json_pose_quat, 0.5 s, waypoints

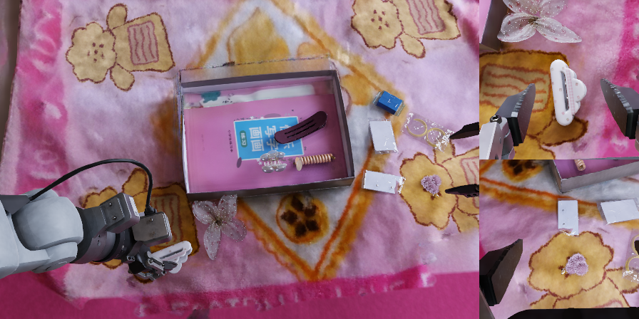R 472 -250 132, 11 61 -79, 99 -17 0, 99. L 333 220 76, 14 -39 -91, -94 -35 0, 58. Camera 94 94 1064, 38 1 -93, 2 -100 0
{"right": {"position": [0.472, -0.250, 0.132], "rotation": [0.210, -0.724, -0.608, -0.250], "gripper": 0.099}, "left": {"position": [0.333, 0.220, 0.076], "rotation": [0.123, 0.802, -0.557, 0.174], "gripper": 0.058}}

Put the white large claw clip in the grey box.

{"right": {"position": [0.472, -0.250, 0.131], "gripper": 0.100}, "left": {"position": [0.330, 0.218, 0.026], "rotation": [0.121, 0.815, -0.539, 0.175], "gripper": 0.059}}
